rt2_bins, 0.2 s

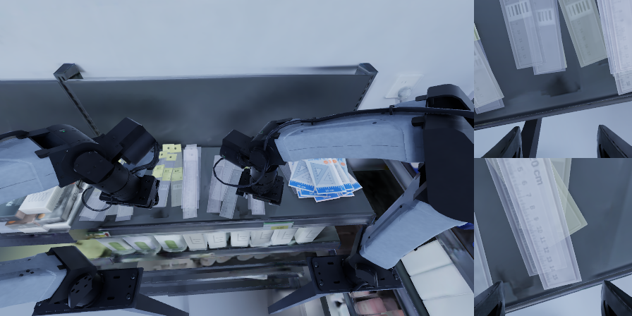R 193 -95 61, 11 -5 -99, -34 -94 1, 67. L 175 201 111, 23 -4 -97, -18 -98 0, 55. Camera -89 -1 573, 64 -6 -77, -6 -100 3

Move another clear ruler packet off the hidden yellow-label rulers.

0 129 128 128 128 128 128 80 128 128 128 128 128 128 113
